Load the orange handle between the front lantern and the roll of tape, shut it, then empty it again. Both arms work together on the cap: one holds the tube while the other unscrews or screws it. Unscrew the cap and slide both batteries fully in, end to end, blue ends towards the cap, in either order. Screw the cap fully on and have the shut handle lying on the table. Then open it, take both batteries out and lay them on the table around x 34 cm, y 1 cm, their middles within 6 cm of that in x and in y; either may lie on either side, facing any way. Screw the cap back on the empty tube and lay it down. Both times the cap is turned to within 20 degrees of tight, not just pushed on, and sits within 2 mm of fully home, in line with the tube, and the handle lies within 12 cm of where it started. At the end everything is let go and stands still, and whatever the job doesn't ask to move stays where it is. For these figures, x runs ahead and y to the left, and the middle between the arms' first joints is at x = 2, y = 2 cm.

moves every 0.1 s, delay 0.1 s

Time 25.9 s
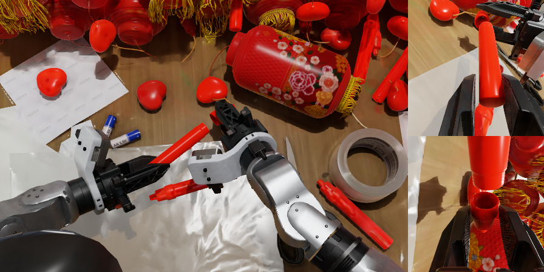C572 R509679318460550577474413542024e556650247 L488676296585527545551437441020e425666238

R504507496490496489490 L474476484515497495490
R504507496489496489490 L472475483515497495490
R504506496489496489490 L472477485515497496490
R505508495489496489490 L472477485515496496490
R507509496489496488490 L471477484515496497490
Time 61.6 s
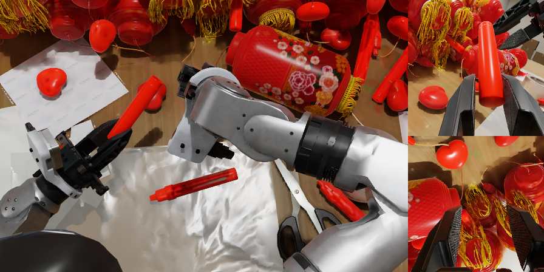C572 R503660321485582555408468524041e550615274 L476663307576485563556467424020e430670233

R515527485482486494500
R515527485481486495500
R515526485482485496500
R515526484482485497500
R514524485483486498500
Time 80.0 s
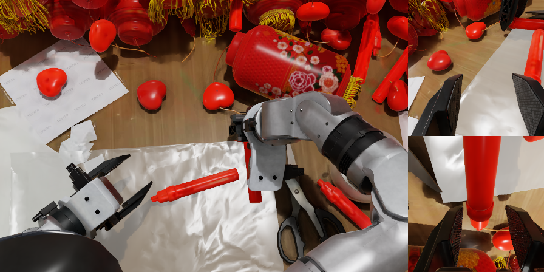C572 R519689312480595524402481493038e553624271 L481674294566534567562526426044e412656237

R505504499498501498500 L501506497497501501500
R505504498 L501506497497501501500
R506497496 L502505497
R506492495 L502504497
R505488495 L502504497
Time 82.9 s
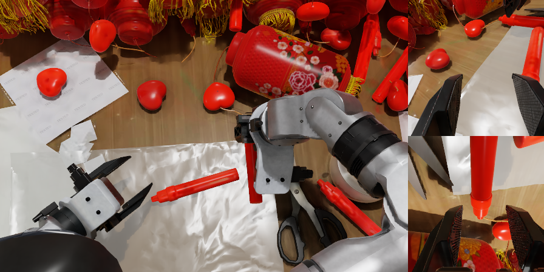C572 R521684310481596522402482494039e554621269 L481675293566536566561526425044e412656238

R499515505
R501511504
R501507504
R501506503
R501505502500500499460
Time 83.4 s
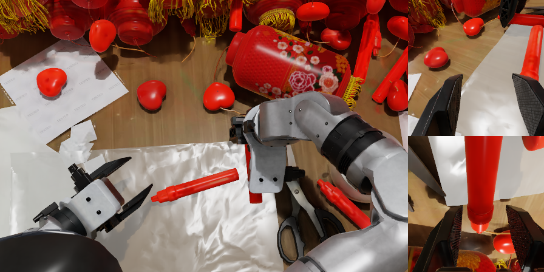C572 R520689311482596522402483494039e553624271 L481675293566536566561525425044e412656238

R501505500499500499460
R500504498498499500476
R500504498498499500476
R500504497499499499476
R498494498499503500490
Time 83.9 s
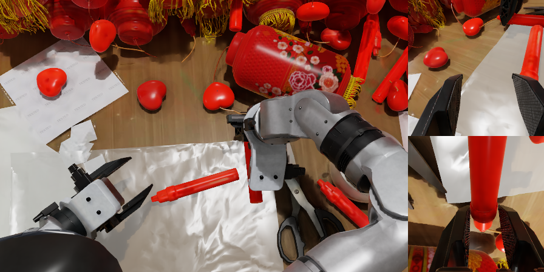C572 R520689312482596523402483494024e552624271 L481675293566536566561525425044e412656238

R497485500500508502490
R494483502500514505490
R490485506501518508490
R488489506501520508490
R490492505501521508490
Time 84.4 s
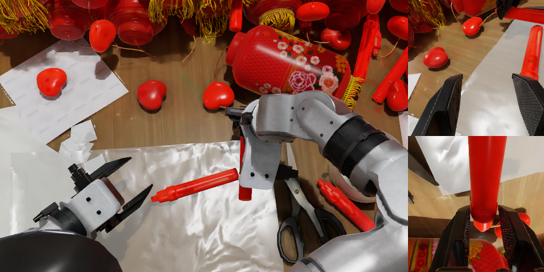C572 R519685312483595526403480509024e553623270 L481675293566536566561525425044e412656238

R490493506502521508490
R491493506502521508490
R491493507502521508490
R491493507501521508490
R491494507501521508490
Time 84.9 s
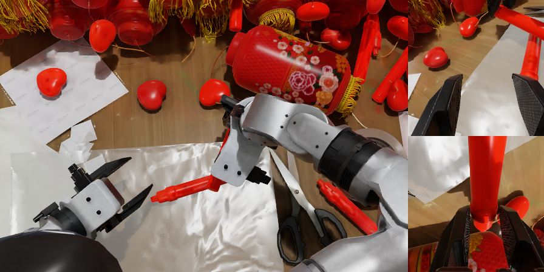C572 R515683314482593533413469537024e554624269 L481675293566537566561525425044e412656238

R490494506501521508490e499512501
R492495505502520507490e499513502 L506498503
R492493506502517506490 L510496506
R494491508503514505490 L511496508e507501516
R496495504501508503490 L505499505e503499511
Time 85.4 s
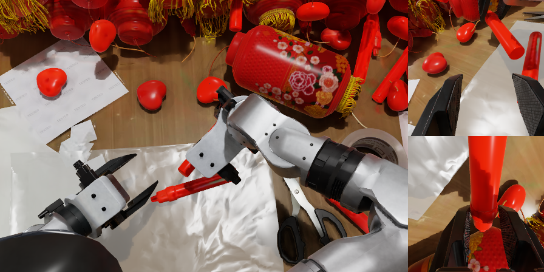C572 R511682316483590539430461560024e554628270 L484674294566536566561525425044e413656240

R497496504502507503490 L504500503
R497497503501506503490 L505499503
R496497503501506503490 L506498505
R496497503501506503490 L505498505
R496497502501506502490 L505498504
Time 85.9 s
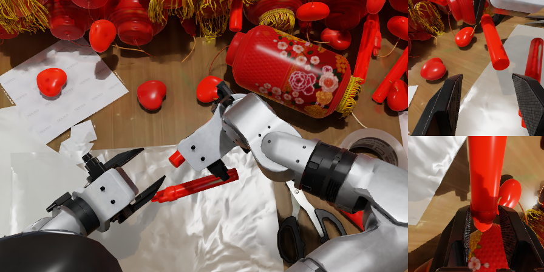C572 R510681317484589542438458566024e553629271 L486673296566536565561525425044e415657244

R496497502501505502490 L504498504
R497497502501505502490 L504498504
R498497503501503502490 L502499503
R498498502 L501499502
R498498501 L500499502
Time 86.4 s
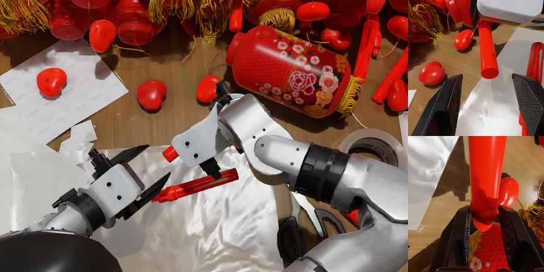C572 R510680317485589543444456570024e552630271 L488673297566537565561525425044e417657246

R498498502 L500499502
R498498501 L500499502
R498498501 L500498501
R498498501 L501498501
R499498502 L501498501
R499498502 L501498501
R499498502 L501498501
R499498502 L501498501
R499498502 L501498501
R499499501 L501498501
R499499501 L501498501
R499499501 L510501506
R499499501 L518505511
R499499501 L520510516
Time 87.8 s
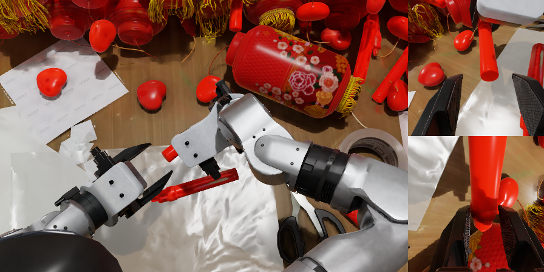C572 R509680317485589543444456570024e552630271 L490673298567536565561524424044e418658247

L513512517
L510510515
L506505509501499500460
L502502504501500500460
L501499501501500500470
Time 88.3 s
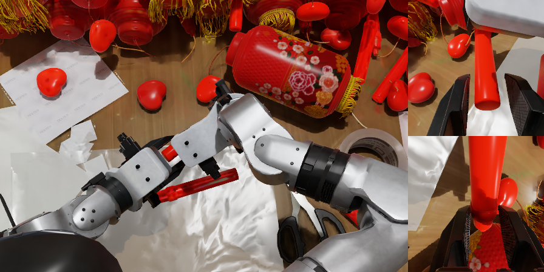C572 R509680317485589544444456570024e552631271 L495677303566537566561524425025e425661252

L501499500500501500481
L501499500501500500481
L501499500500500500481
R499499501504500503490 L501499500495500495490
R499499501508501506490 L501500499489499491490
R499498501510501509490 L501499500484499487490
R498497501511501510490 L501498500483498486490
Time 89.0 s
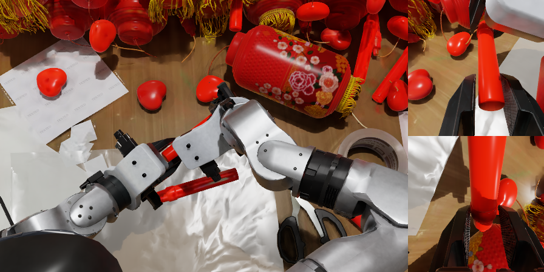C572 R509681317481586548447450569024e553631270 L495677303567538564563516424020e425661251

R498497501512501510490 L500498500483498485490
R498497501512501509490 L501498500483498485490
R498496502512501509490 L501498500483498485490
R499496502512501509490 L501498500483498485490
R498496501512500510490 L501498500483499485490
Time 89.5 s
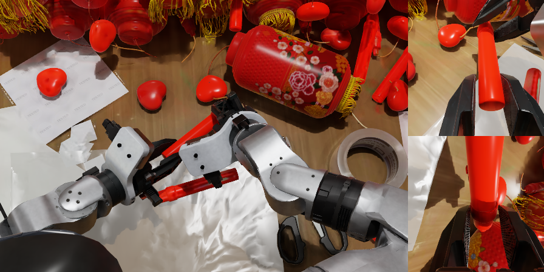C572 R509681318470573561458432561024e557632264 L495677304573538557566483427020e425663249

R499496501512500510490 L502498499483499485490
R499497501512500509490 L502498499483499485490
R499497500511501509490 L501499498483499485490
R499497501512501509490 L502498498483499485490
R499497501512501509490 L502498498483499485490
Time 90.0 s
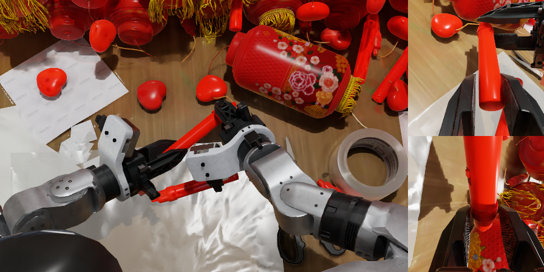C572 R509680318463557573471418549024e558634260 L495677304579534551561452437020e427664248

R499498500508500506490 L498498495488500490490
R498498499504499502490 L495498492494501495490
R498499499 L495497491498502498490
L498498493
L499498493
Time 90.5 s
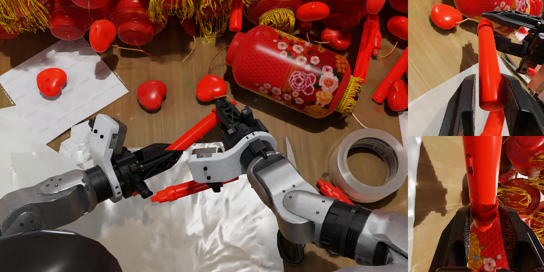C572 R509679319460548578478412542024e559636258 L493677302582531548556439444020e426665246

R499500498 L499497493
R499501498 L497495493
R499501498 L497495494
R499501498 L497495495
R500501498 L499496496
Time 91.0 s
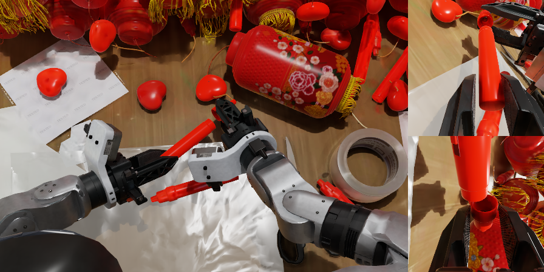C572 R509679319460547579478412542024e559636258 L492677300582532547556439444020e424664244

R500501498 L500496497
R500501498 L501496498
R500501498 L501497498
R500501498 L502497498
R500502498 L502497498
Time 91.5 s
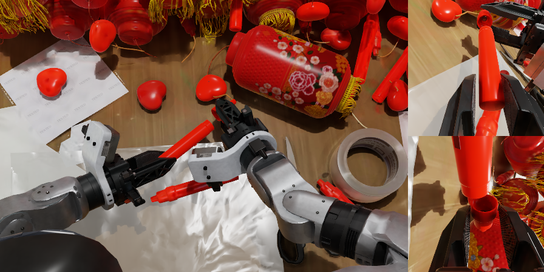C572 R509679319460547579478412541024e559636258 L491676300582532547556439444020e424664244

R500502498 L501497498
R500502499 L502497498
R500502498 L502497498
R500502499 L501497499
R500502499 L501497499
R501502499 L502497498
R500502499 L501497498
R501502499 L490495492506501503490
R501502499 L478493485511502508490
L468493489516506510490
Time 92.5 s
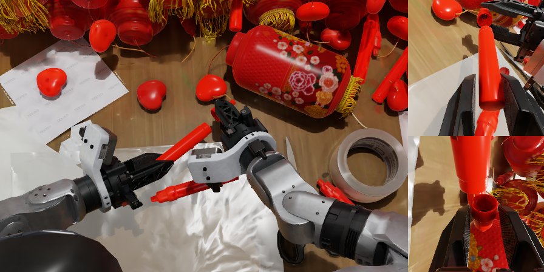C572 R509679319460547578477412541024e559636258 L489677298582533547557442442020e422663243

L466492497517509509490
L463497506516511509490
L462500510515511509490
L473501509510507506490
L472500510510507506490
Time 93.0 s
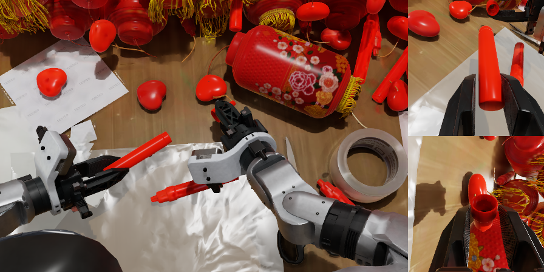C572 R509679318460547578477412542024e559636258 L473677297583536543555465424020e412655238

L468500511512509507490
L471500511510507507490
L474503510510507508490
L474506511511508510490
L481514512512507515490
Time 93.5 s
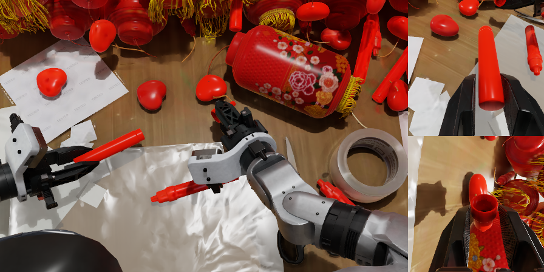C572 R509679318460548578477412542025e559636258 L462678300584539538548481414020e409651240

L493519511510505518490
L502510507503503519490
L502499505497501520490
L502492502493500520490
L502491500491499520490
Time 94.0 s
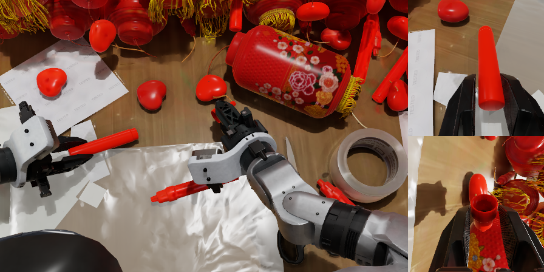C572 R509679318460548578477412542025e559636258 L460681304574558534543499410020e410648245

L501495499493499512490
L498500498495499506490
L492498497
L486495495
L482493493
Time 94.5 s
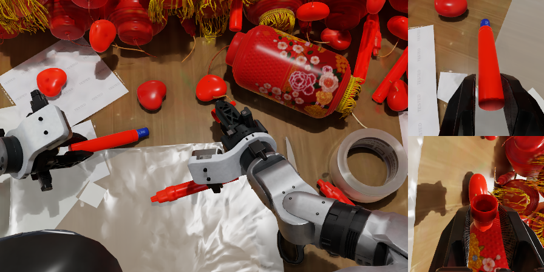C572 R509679318460548578477412542025e559636258 L460679303565570530543499410020e409643250

L482491494
L483490495
L483489495
L483490495
L483490495
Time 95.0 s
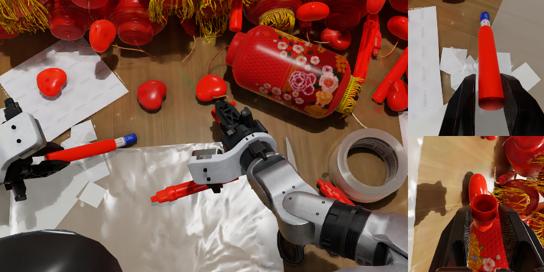C572 R509679318460548578477412542025e559636258 L452677299564571529543497410020e406640244

L483491496
L483491496
L482491496
L482491497
L487492500502498499490
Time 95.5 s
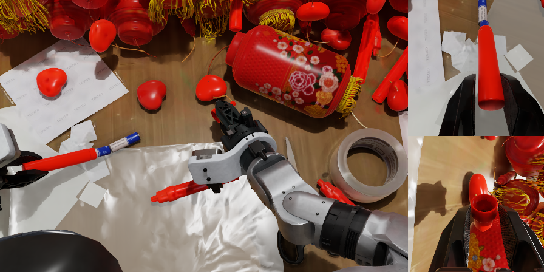C572 R509679318460548578477412542025e559636258 L445676295564571528543497410020e403636238

L485485499504498496490
L481479496504498494490
L485481498504499495490
L493486504504499497490
L497492505503499499490
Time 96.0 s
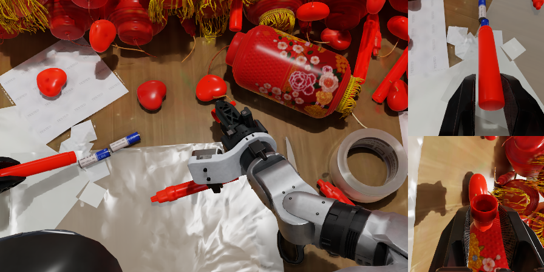C572 R509679318460548578477412542025e559636258 L440671293568567530543497410020e402632233

L496495504
L496496503
L496496503
L496496503
L496496504
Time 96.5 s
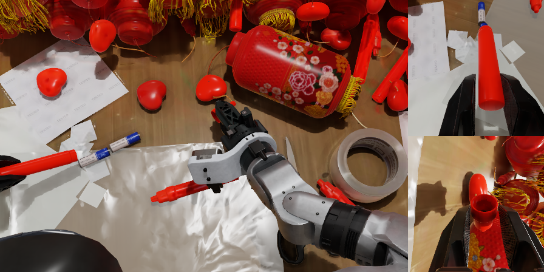C572 R509679318460548578477412542025e559636258 L440671293568566530542498409020e402633233

L496496504
L495496504
L496496504
L496496504
L496496504
L511497503499494495490
L526498502497490490490
L529498500497491489490
L531498500496490488490
L533498500496489488490
L530499499496491489490
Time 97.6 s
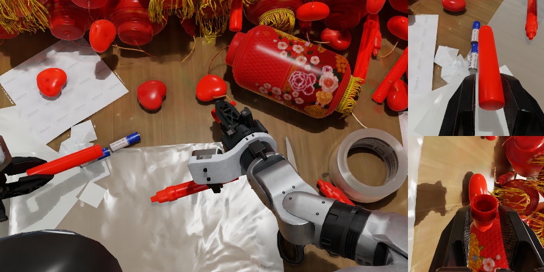C572 R509679318460548578477412542025e559636258 L451671293573558536552488415020e402636234

L530499499496491489490
L533500500495489488490
L530500499495491489490
L530502497495491489490
L533503498494489489490
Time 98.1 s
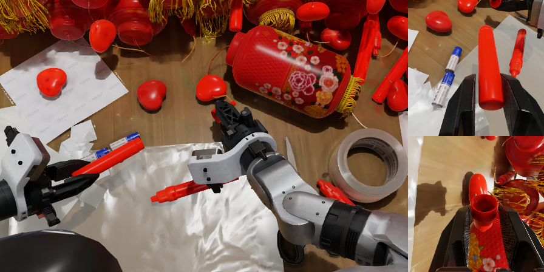C572 R509679318460548578477412542025e559636258 L466671293577546544559473424020e405645236

L530502497495491490490
L530503500494492490490
L530506503493493490490
L531505504493493489490
L521508509493495493490
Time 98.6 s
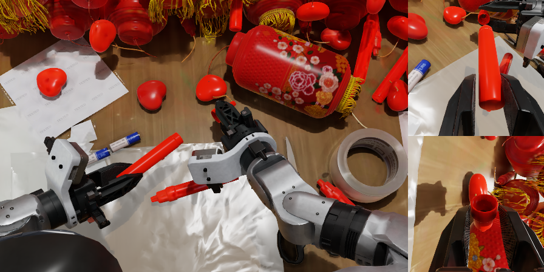C572 R509679318460548578477412542025e559636258 L481672293579536550562456434020e413656238

L516507511493497495490
L512508511493498496490
L510507508494499497490
L508506506495499497490
L507504505497500498490
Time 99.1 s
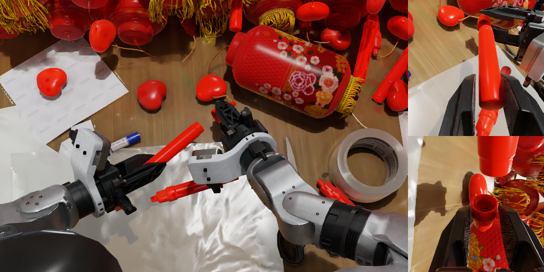C572 R509679318460548578477412542025e559636258 L488674298579534551560446441020e419661242

L506503503497500498490
L505502503
L506501503498500498490
L506501503498500498490
L505500503498500498490
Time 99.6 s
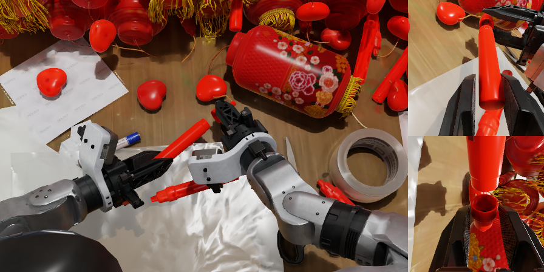C572 R509679318460548578477412542025e559636258 L490676300580534550560443444020e421662244

L504500502
L503499501
L502499500
L501498500
L501498500
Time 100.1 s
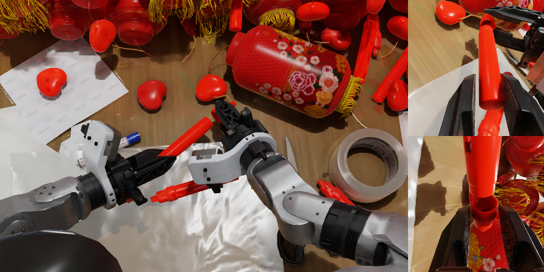C572 R509679318460548578477412542025e559636258 L491676300580534550559442445020e422663245

L501498499
L501498499
L501498500
L501498500
L501498499
L501498499
L501498500
L501498500
R496501499500498500490 L501498499
R492501497500496500490 L501498500
R489500494501496500490 L501498500
R488500492 L501498500
R487499491 L501498499
R489499491 L501498500
R492499493 L501498500
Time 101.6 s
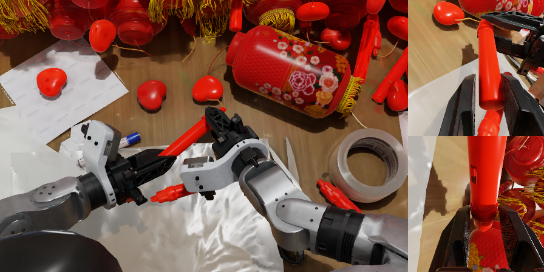C572 R505679316457547577476412540025e558637259 L491676300580534549559441445020e422663245

R493500495496499497490 L501499500506501504490
R493500495492498495490 L500499501513501510490
R493500496490497493490 L500498501518502514490
R494501495489497493490 L501498501519502516490
R494502495489497493490 L500499500519502516490
